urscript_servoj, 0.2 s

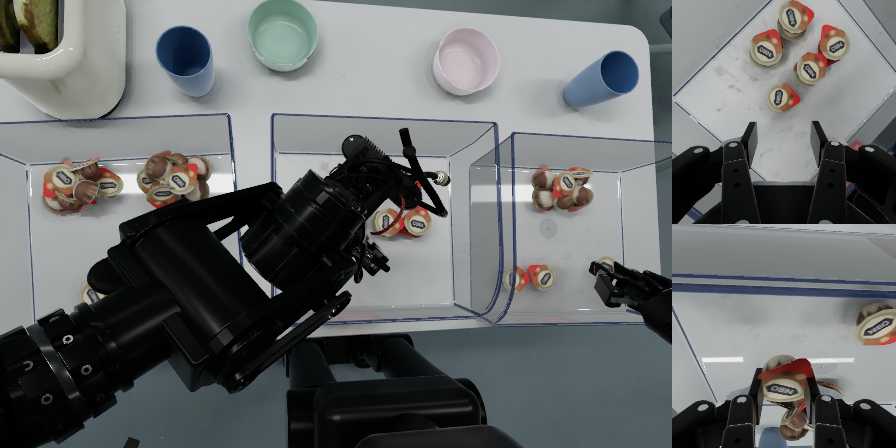R joints 51 -75 -20 112 -78 -3 -20, 261 -376 68, 48 3 -88, -1 100 3, 33. L joints -91 31 15 -95 58 -44 14, 339 92 151, 8 -28 -96, -71 -69 14, 50. Camera 302 195 709, 7 -16 -98, -3 -99 16
servoj([0.8981, -1.3140, -0.3417, 1.9619, -1.3684, -0.0545, -0.3577]) # right
rq_move(158) # right
servoj([-1.5846, 0.5495, 0.2619, -1.6589, 1.0072, -0.7619, 0.2420]) # left
rq_move(110) # left

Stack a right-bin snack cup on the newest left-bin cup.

servoj([1.0539, -1.3800, -0.2588, 2.0428, -1.3546, 0.1872, -0.3028]) # right
rq_move(189) # right
servoj([-1.6693, 0.7806, 0.2861, -1.8292, 0.9650, -0.7543, 0.2492]) # left
rq_move(108) # left
